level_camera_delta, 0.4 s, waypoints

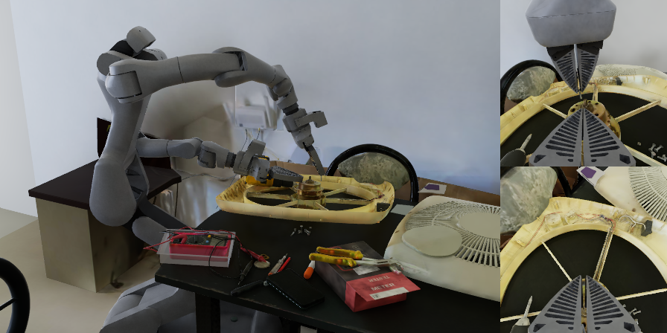R 253 706 1882, 44 89 -8, 10 -14 -99, 5. L 175 732 1878, 96 25 -10, -10 0 -100, 0. Camera 855, 0 34 94, 100 0 0

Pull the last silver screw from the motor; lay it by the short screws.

R482457465500493512495 L498505499500501502500
